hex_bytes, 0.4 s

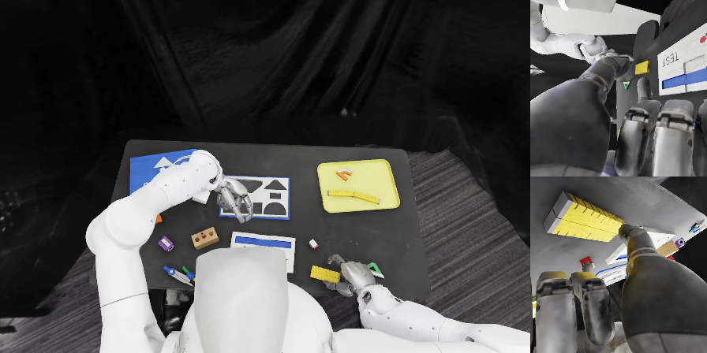R 221 1112 163, -48 86 13, -26 0 -96, 55, tips -51 -65 201, -50 -130 201, -22 -77 99, -3 -78 93, 16 -85 82. L -66 978 312, 31 32 -89, 35 83 42, 21, tips -47 77 196, -47 105 194, -28 75 100, -8 77 94, 9 86 86. Camera 1154, 0 90 43, 100 0 0

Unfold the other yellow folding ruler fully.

84F83487A80D7FD81A63E800800800800800800800800800800800800800800800800800800800800800C2B800800800800800800800800800800800800800800800
